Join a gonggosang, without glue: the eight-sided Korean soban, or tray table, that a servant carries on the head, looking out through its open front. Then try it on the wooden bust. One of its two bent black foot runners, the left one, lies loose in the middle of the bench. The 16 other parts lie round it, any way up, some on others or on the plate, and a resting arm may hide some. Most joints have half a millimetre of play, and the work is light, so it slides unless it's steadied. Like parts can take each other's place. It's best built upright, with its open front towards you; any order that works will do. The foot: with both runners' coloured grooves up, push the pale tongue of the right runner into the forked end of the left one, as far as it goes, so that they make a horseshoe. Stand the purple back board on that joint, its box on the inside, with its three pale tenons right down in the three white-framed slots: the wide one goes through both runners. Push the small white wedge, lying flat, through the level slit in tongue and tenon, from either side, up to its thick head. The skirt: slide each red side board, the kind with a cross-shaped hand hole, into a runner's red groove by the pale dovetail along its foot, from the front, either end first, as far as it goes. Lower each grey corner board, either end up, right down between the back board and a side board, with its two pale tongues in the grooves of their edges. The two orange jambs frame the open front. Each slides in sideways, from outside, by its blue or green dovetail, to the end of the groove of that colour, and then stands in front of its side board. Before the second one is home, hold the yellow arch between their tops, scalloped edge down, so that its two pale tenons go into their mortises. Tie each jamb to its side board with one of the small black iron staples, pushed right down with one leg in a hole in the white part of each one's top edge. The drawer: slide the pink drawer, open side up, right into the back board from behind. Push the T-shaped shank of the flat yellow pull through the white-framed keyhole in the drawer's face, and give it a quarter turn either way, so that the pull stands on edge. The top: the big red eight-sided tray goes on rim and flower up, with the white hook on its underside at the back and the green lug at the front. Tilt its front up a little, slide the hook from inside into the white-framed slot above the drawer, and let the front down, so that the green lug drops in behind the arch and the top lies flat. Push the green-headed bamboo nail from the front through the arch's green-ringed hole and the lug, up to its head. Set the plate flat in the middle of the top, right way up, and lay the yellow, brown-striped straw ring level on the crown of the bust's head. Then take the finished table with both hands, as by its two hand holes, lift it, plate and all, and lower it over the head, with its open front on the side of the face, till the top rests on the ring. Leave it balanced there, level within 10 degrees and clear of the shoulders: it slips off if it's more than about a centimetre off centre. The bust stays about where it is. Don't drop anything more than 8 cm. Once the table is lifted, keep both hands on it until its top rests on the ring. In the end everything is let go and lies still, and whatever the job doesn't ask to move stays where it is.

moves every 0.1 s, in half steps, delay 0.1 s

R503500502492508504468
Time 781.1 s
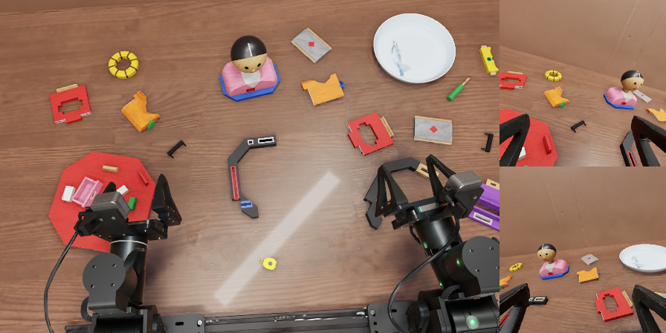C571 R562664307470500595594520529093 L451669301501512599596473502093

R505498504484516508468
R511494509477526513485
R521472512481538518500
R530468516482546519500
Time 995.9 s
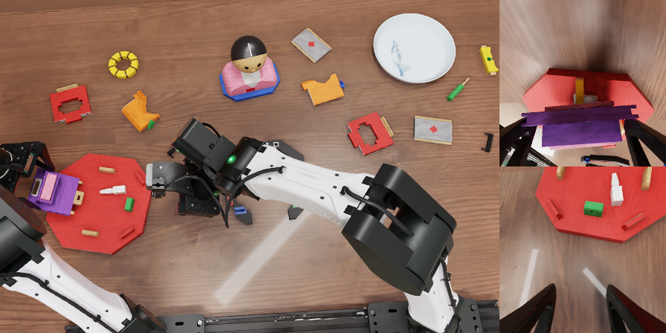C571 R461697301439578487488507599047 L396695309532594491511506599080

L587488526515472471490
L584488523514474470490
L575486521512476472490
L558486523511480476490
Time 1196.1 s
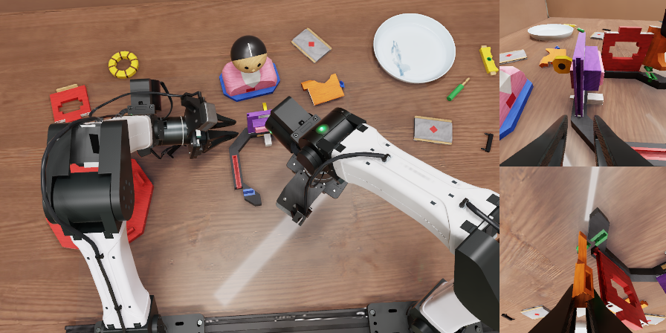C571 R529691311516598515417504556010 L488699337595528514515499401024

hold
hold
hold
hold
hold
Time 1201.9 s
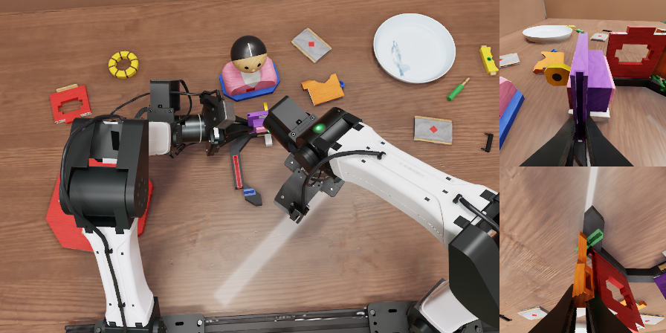C571 R528692313516597516418504557010 L496701339596526513514500401009

R501502498
R501502498499502502491
R502502497
R502502497
R502502497
R502502497
R502502497
R501502498
R502502497
R502502497
R501502496
R501502496
R502502497
R502502497
R502502497
R502502497
R502502497
hold
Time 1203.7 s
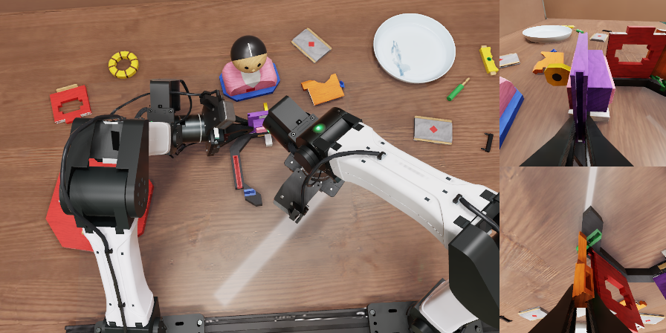C571 R528692313515597516418503557010 L496701339596526513514500401009

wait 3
R498500499499500502491
R495500496499500504491
R492500494
R488500493
R488500493
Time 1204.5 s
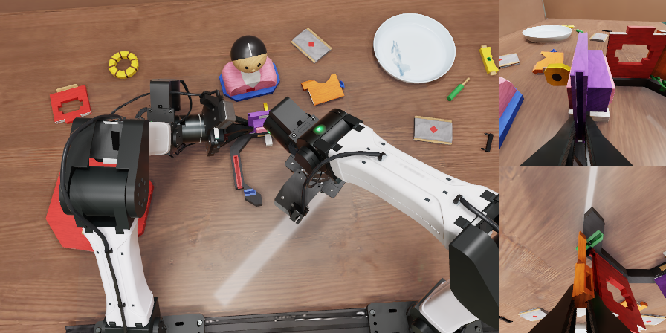C571 R528692312515597516418503557010 L496701339596526513514500401009

R488500496
R488500496
R488500496
R488500496
R488500496
R488500496
R488500496
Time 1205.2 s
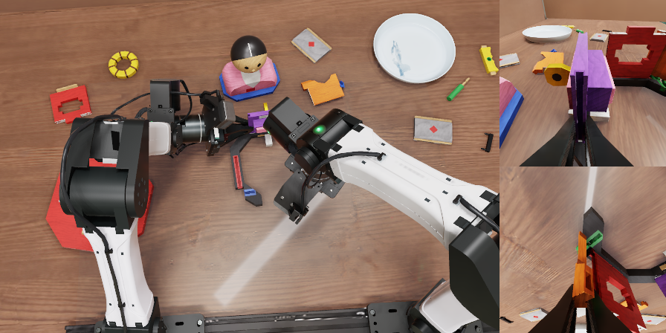C571 R528692312515597516418503558010 L496701339596526513514500401009

R490500497
R491500498
R491500498
R497498500
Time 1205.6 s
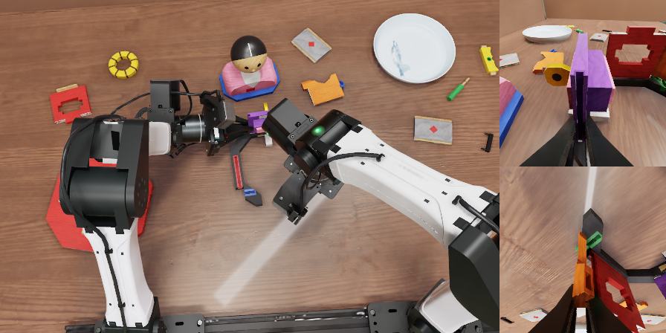C571 R527692312515597516419503558010 L496701339596526513514500401009

R500496503
R496496502
R493498499498496503491
R493498499
R493496499
R493498499
R493498499
R493498499
R493496499
R493496499
R493498502
R493498502
R496498502
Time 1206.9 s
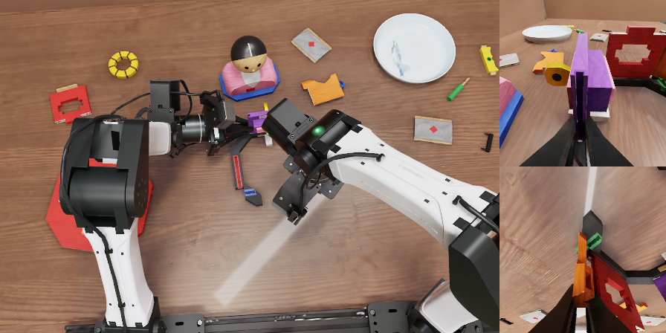C571 R527692312514598516418503558010 L496701339596526513514500401009

R496498502
hold
hold
R505500504
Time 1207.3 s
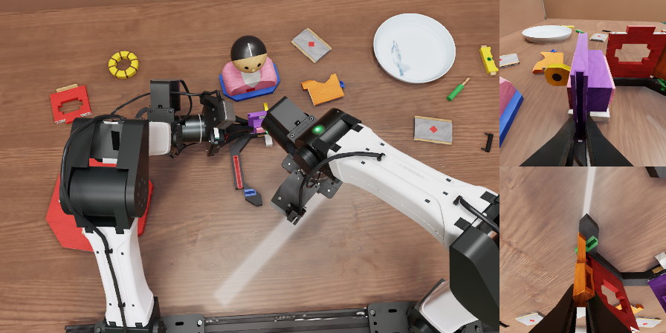C571 R526692312512598515417502556010 L496701339596526513514500401009

R506500502
R506500502
R506502502
R506502502
R506502502
R505500504
R506500502
R505500504
R505500504
R503500502
R503500502
R503500502499502502491
R502500504496500505491
R496500502
R488500498
R486498499
R484498498
R483498499
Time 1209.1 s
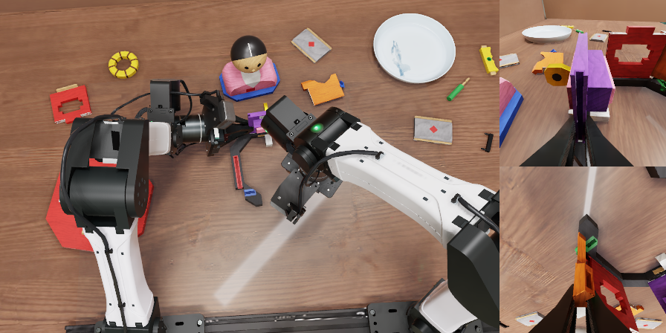C571 R526692312513598514417502556010 L496701339596526513514500401009

R478498498
R477498497498500506491
R472498496499500507491
R472498496499500507491
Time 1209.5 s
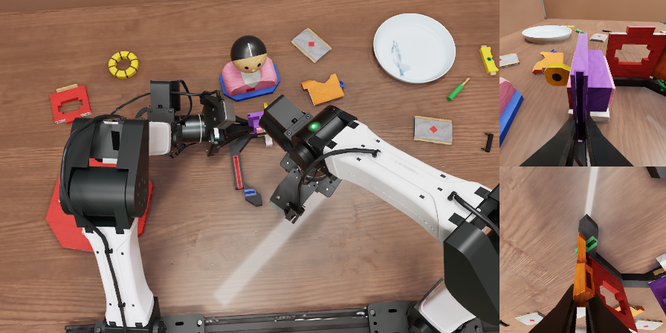C571 R526692312514598514417504556010 L496701339596526513514500401009

R475498496498500509491
R477498497498500509491
R478496498498500509491
R478496498498500509491
R478496498498500509491
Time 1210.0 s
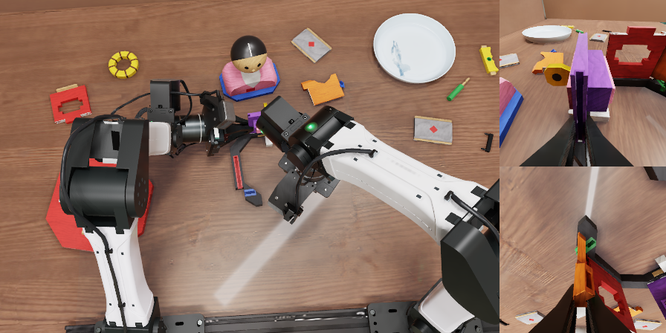C571 R525692312514598514417504556010 L496701339596526513514500401009

R480498497500500510491
R480496497500500510491
R487498497499500507491
R494498501499500504491
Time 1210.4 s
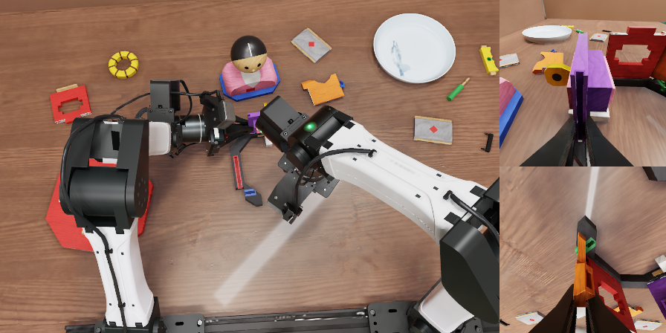C571 R525692312514598514418504556010 L496701339596526513514500401009

R502498501499500502491
R508498503500500500491
R508498503
R508498503
R509498502
R509498502
R508498503
R508498503
R507498501
R506498499
R504500501
R503500500
R504500498
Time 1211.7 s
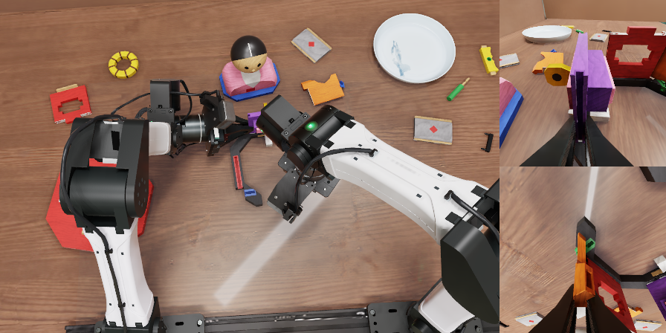C571 R525692312513598513417504556010 L496701339596526513514500401009

hold
R503500500500500497528
R503500500501500496528
R508500499501500496520
R514498501502502491500
R514498501502502491500
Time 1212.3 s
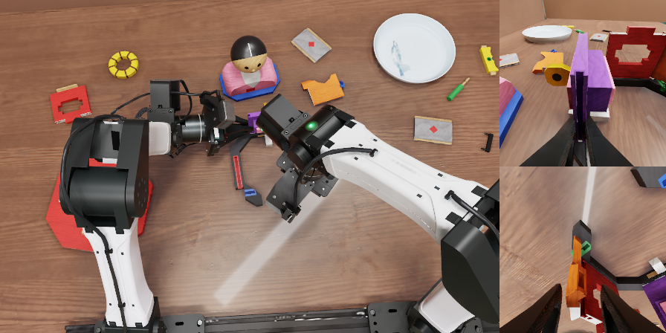C571 R523692312511599513417502556036 L496701339596526513514500401009

R512498502503502492500
R508484499504500495500
R508468493
R502458494
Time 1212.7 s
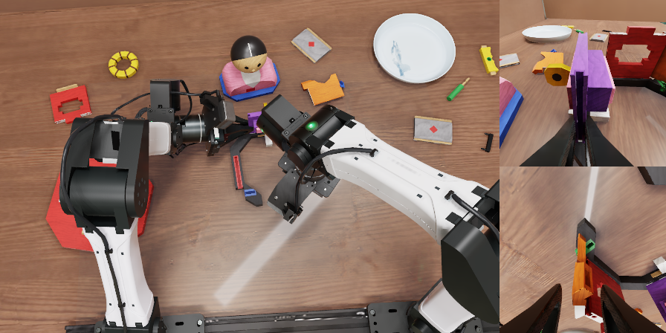C571 R525692311514598512417505556036 L496701339596526513514500401009

R493452499508500503500
R488450498508500503500
R488448496
R514458486501506508500
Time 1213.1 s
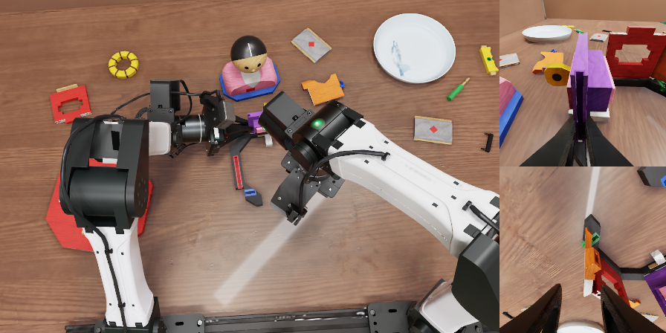C571 R526686310514598513417505555036 L496701339596526513514500401009

R541470474496512515500
R554484464493512515500
R568494459493516522500
R570496461494518531500
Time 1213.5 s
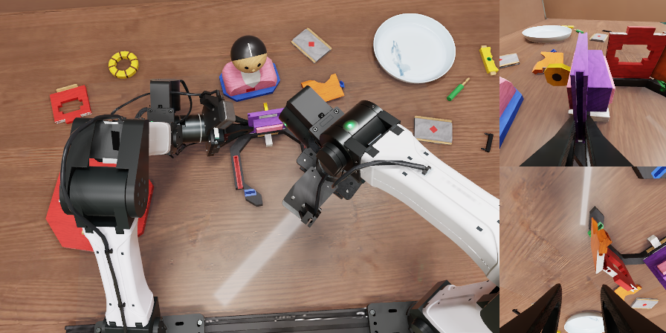C571 R532678307508599515420497560036 L496701339596526513514500401009

R549498470494512526500
R542510472498512532500
R546530470496514537500
R552550470495518542463
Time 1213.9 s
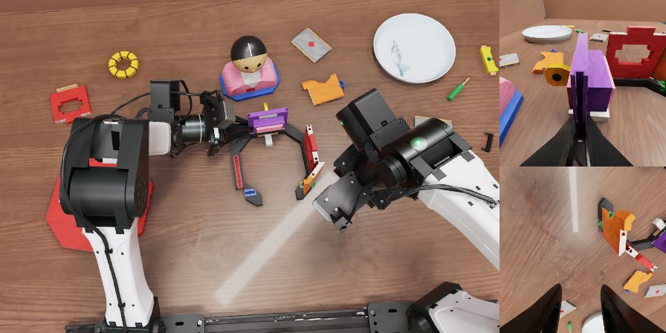C571 R543676304493598518429483568036 L496701339596526513514500401009

R536560477498514547463
R512578484497512549487
R498590486496512550500
R479592488494510546500
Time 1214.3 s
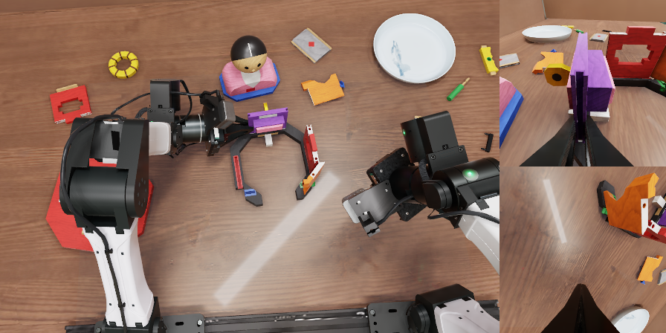C571 R552685305474593526445463575000 L496701339596526513514500401009

R466592488491508544500
R459588488489508540500
R450586486485510539500
R440578486486510537500
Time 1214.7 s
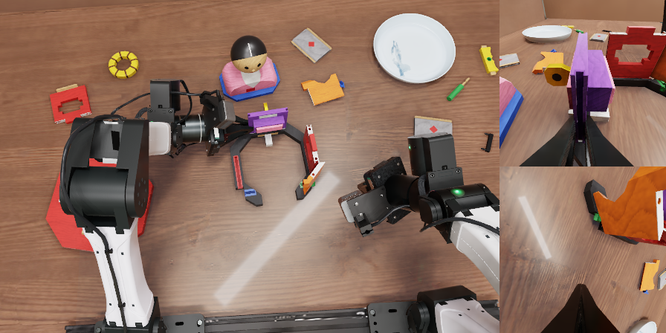C571 R548697308457584534457448574000 L496701339596526513514500401009

R437570486485508534500
R449560475480506528500
R459552475478508521500
R462544483482508516500
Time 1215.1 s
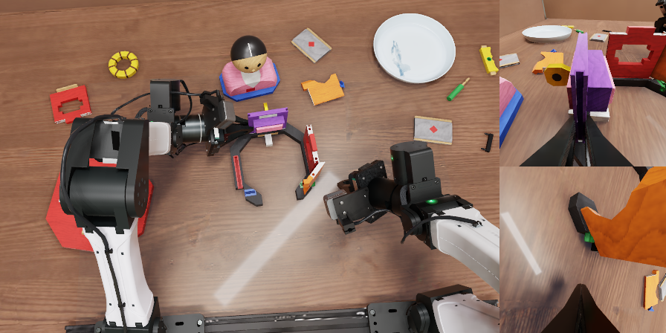C571 R541704311448576538466440573000 L496701339596526513514500401009

R467542484484508513500
R477540481484508510500
R488532483485508506500
R493526487486508502500
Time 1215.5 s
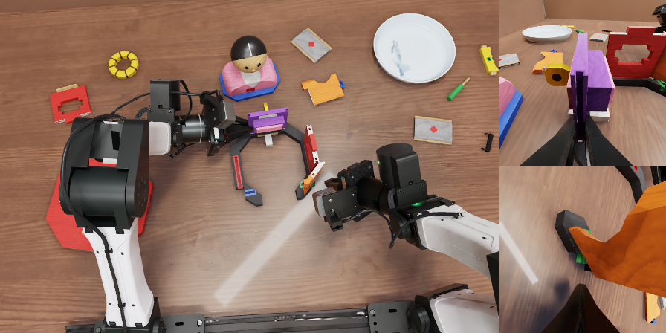C571 R535707313443571540473437573000 L496701339596526513514500401009

R495520491489506501500
R495516496492504501500
R494512501493504502500
R492510504493504502500
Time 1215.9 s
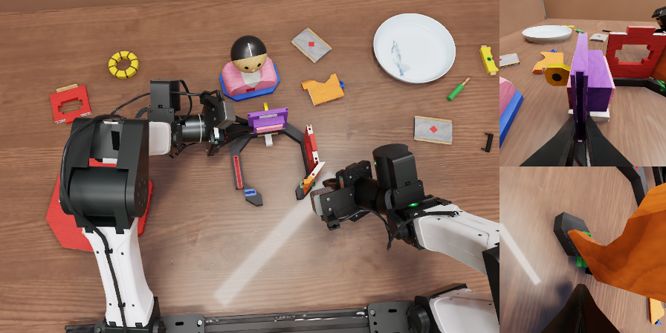C571 R535707313443572540474438574000 L496701339596526513514500401009

R493508502493502502500
R493506502
R493506502
R493506502
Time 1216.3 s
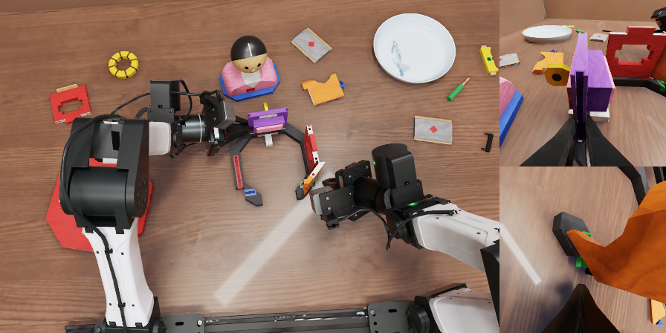C571 R534707313443572540475439575000 L496701339596526513514500401009

R493506502
R493506502
R493506499
R494504498
hold
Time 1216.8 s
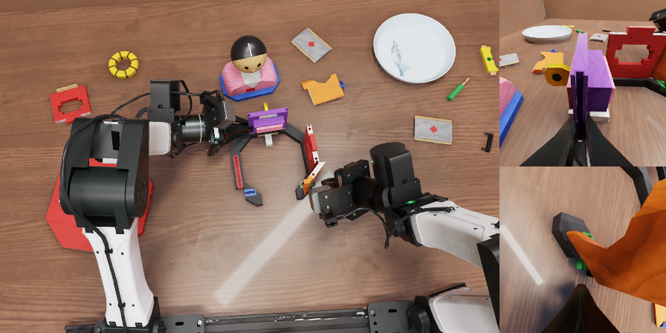C571 R534708313443573539475440576000 L496701339596526513514500401009

hold
hold
hold
hold
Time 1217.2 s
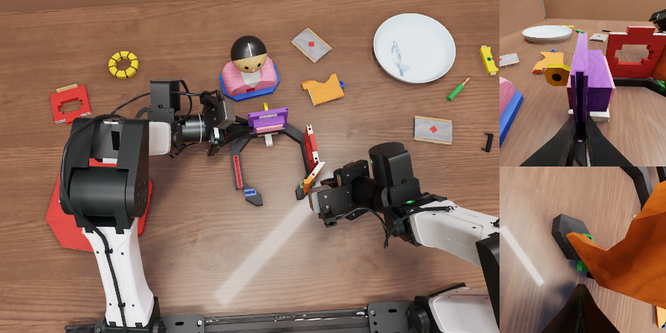C571 R534708313443573539476440576000 L496701339596526513514500401009

R497506490
R498510483496498499500
R500518474491498498500
R504520475491498498500
R498510486496498499500
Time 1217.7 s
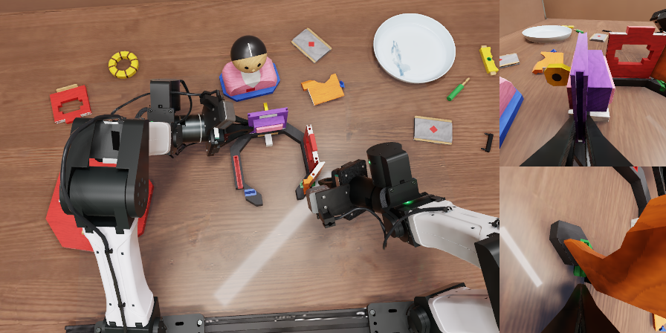C571 R532708313442572539475439576000 L496701339596526513514500401009

R492500497500498500500
R494500498
hold
hold
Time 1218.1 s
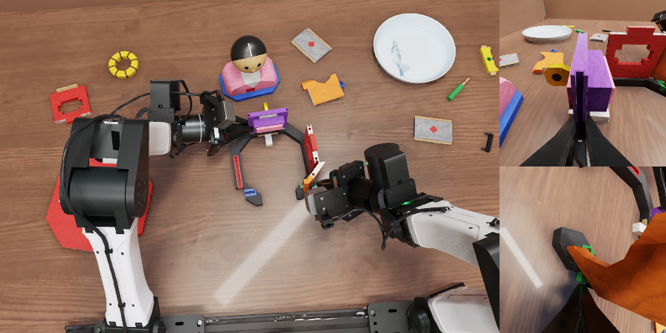C571 R531708313442572538474440575000 L496701339596526513514500401009

hold
R497500500
R494500501
R492500501
R492502501
R492502501
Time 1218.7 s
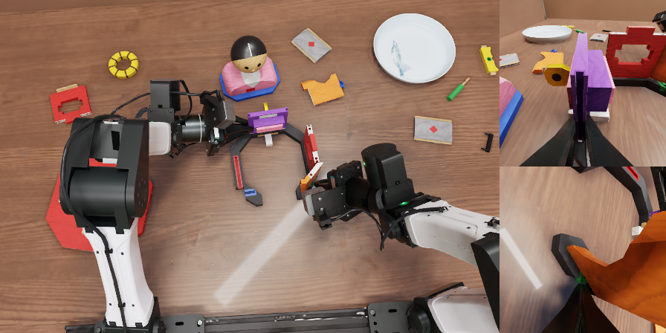C571 R530708313441572537474439575000 L496701339596526513514500401009

R492502501
R492502501
R488500498
R488500498
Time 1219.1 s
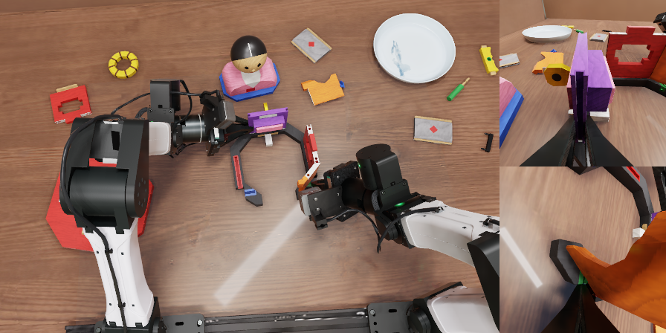C571 R529708313443572538474440575000 L496701339596526513514500401009

R490498497
R491498495
R491496495
R491496495
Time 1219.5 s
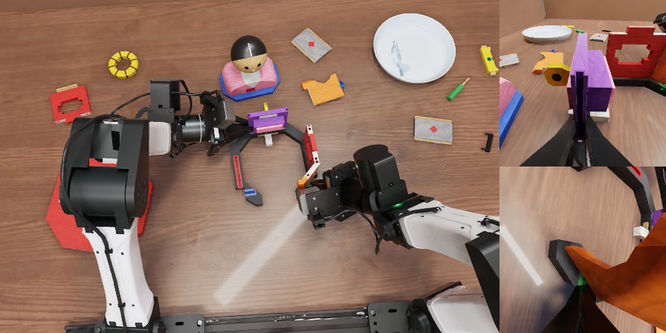C571 R529709313444573539475440576000 L496701339596526513514500401009

R491496495
R491496495
R491496495
R492496497 L490484503503500500520
R492496497 L482470506505498497520
R504490498501496506500 L479460517511500496515
R523488506502498504500 L479448524519502495500
R539490508 L471444520521502496500
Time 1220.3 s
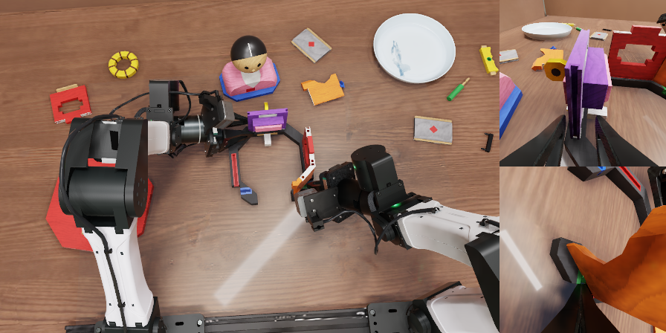C571 R527708312440571536474440576000 L495701339595527513514497401028

R553490511507500498500 L467446509519504495500
R541492510508500496540 L459448503518504494500
R526494506508500496540 L453444504522504495500
R519500502507500495531 L460456499518490497540
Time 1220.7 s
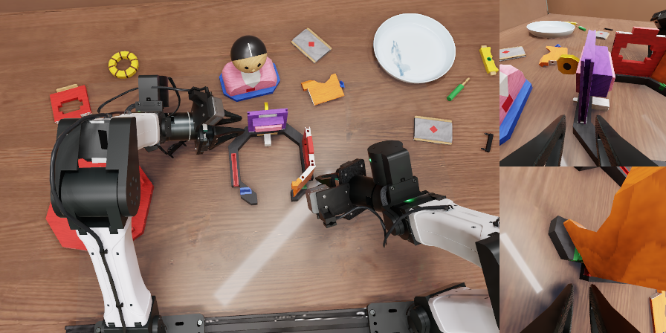C571 R531707313438570536475439576027 L490700339595528513515495401028

R519502502505502494509 L471468492517478498540
R522502502505502494500 L477476477495464496521
R522504502503504492500 L476490473475454493500
R518504499502504494500 L477494477468450492500
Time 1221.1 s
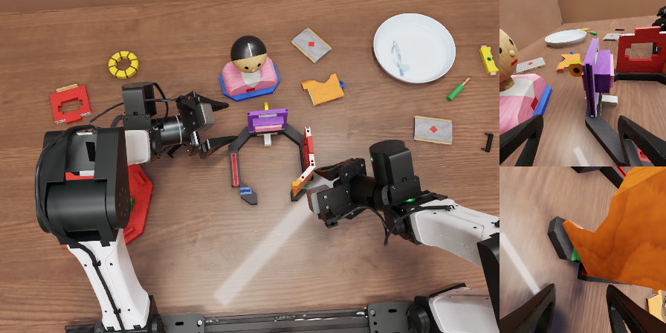C571 R531706313438569536475438574047 L486697339592526528526512404069

R514506498502502494500 L483494479466448491500
R512508497 L481494482469446491500
R509510495 L474494487473442492500
R505508494 L474496487476442491500
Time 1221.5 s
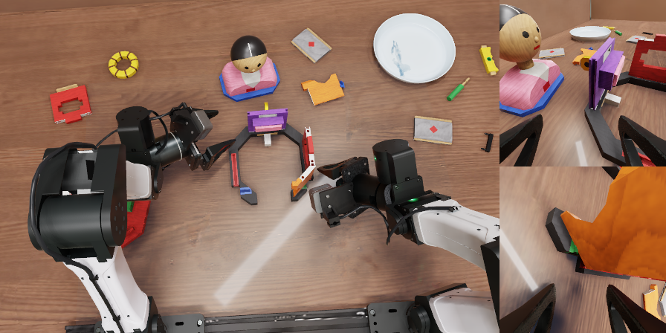C571 R533706314439570538474437573047 L483696336583527549550503414070

R502506494 L473496489481442492500
R501504496 L472496490482442494500
R501504496 L471496492485440493500
R500504497 L471494492488440496500
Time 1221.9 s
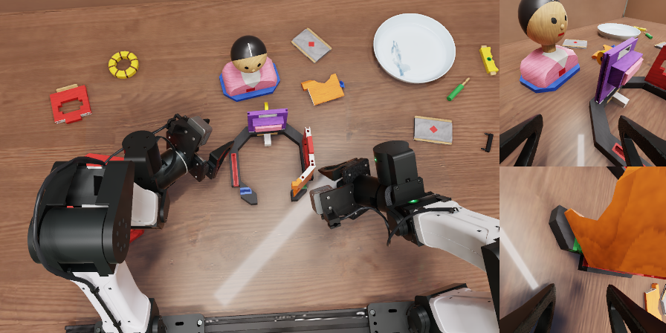C571 R533706313440570538474437573047 L482696333567531567572495430070

R500504497 L466494491488438496500
R501504498 L465492490491438495500
R501504498 L461490492495436496500
R500504497 L460496489492436497500
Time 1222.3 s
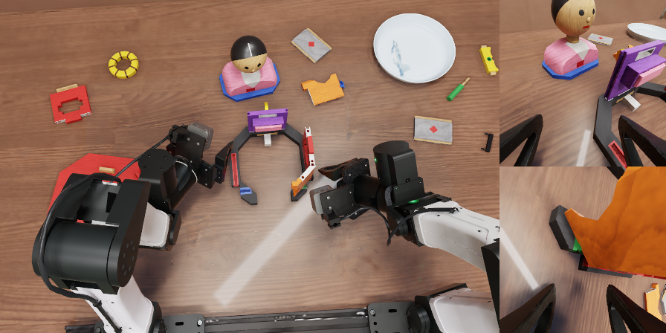C571 R533706313440570538474437573047 L481697331547535581588491452070

R500504497 L457500486488434498500
R501474496503496505500 L460486499495434496500
R502442497510490513500 L461472510502436494500
R500438500513488513500 L464470513507448495500
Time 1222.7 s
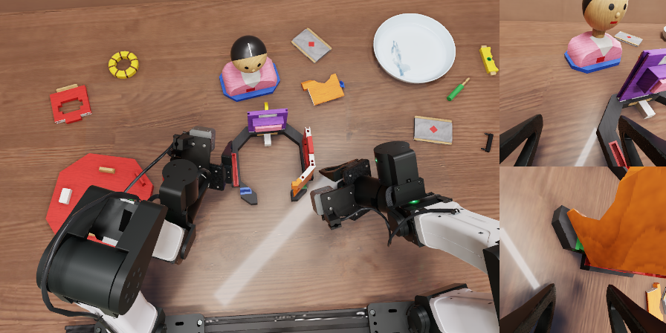C571 R534705312440571537474438574047 L480698330524540588597490478070

R483418505521482519500 L467470512507454495500
R476408501521476522500 L474470507507458495500
R471390505526474526500 L478472503504458495500
R472404513524478521500 L481470505507466495500
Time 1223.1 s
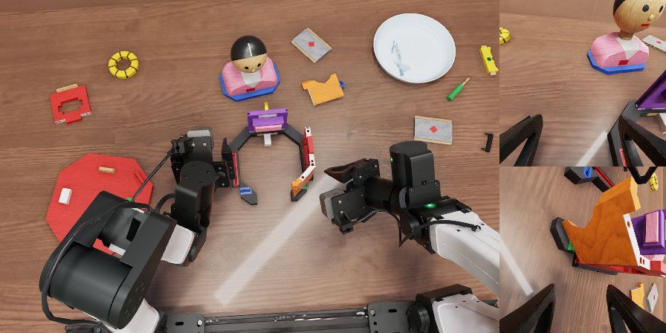C571 R535698310434565537474433570047 L477698331505543590600490499070

R462396516525476523500 L482468506508466493500
R457392509525474523500 L482472503508464493500
R449380506529470525500 L483472502505460494500
R444374506533470526500 L482476501505458494500
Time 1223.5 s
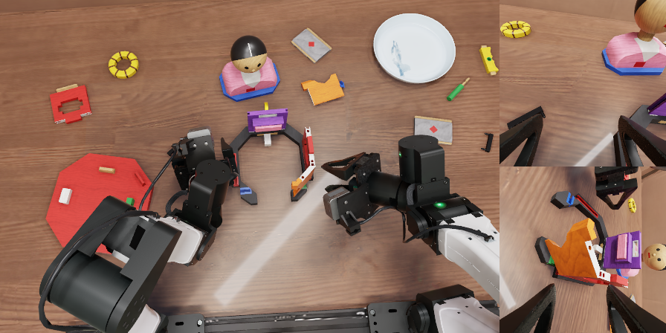C571 R532688310425556536474426562047 L476698330491546588599492514070

R442374505532470528500 L479478501507456495500
R442376502532470528500 L480484499507456495500
R433382501530466529500 L478484498507450495500
R423390495529462531500 L478484498505444497500
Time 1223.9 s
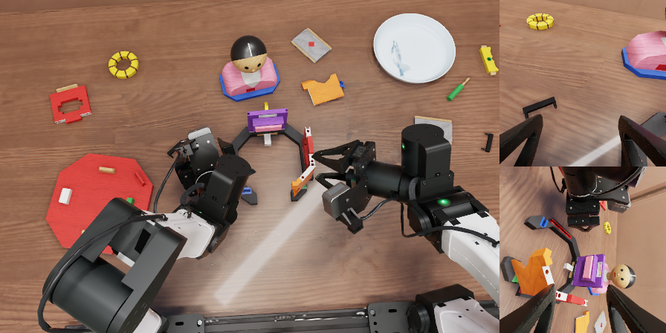C571 R525675310416543533475416548047 L474699329474550583595495532070

R418404491529460531500 L479484501509440495500
R419420487526458528500 L479480504513438493500
R445442489515470520500 L484478508517454491500
R468456492506480512500 L491476511524470489500
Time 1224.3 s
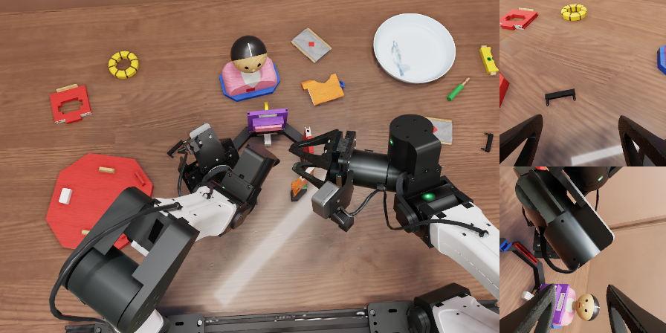C571 R515665310407528524480407529047 L472701329454554571585502553070

R481462498504488508500 L495482506519484492500
R483462502504492508500 L494490501511492499500
R485464503505492507500 L496492502506494502500
R486464504505494507500 L497494500503496502500
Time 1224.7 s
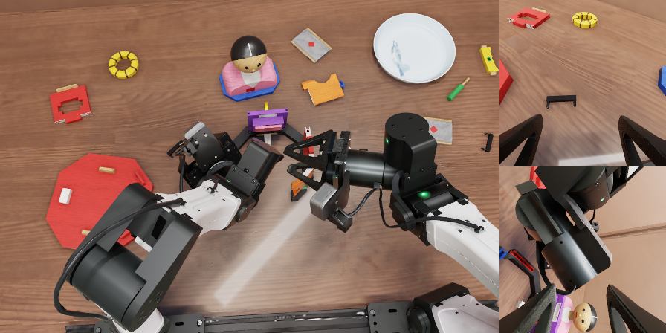C571 R513663309405525519481406527047 L471698330449551569578493562070

R489472504503494505500 L499494502
R493484499 L500496503
R496494499
R497496500
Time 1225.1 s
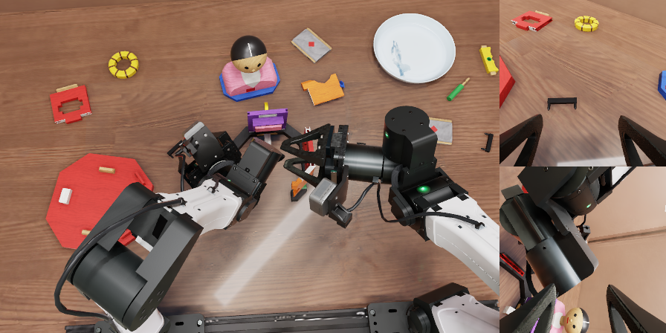C571 R512660309404523517482405525047 L471697330448549569577492563070

hold
hold
hold
hold
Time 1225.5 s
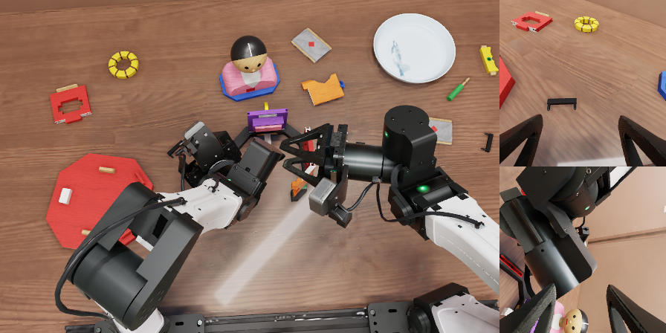C571 R511659309404522517483405525047 L471697330447549569577493564070

R529490492503500500500 L504498501500496500500
R552482485504498501500 L506494502500494500500
R555472482510498503500 L508492506504492498500
R551476484513496503500 L498498503505490497500
R547492486506496499500 L490506497502488497500
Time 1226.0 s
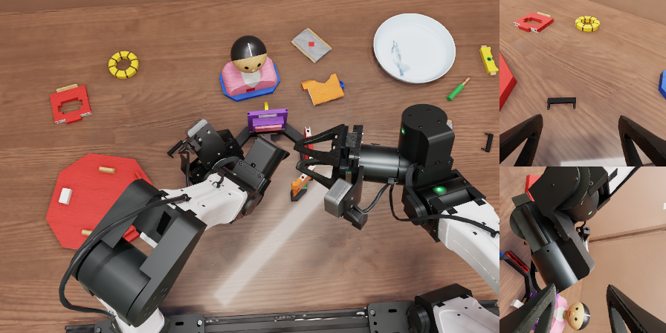C571 R518658308404523517483406528047 L472697331445550567576495565070

R535496492506498499500 L488506496501490498500
R519486495513496503500 L488510493501492498500
R509484495513498503500 L486514492500494500500
R507488495510498500500 L483518486496496502500
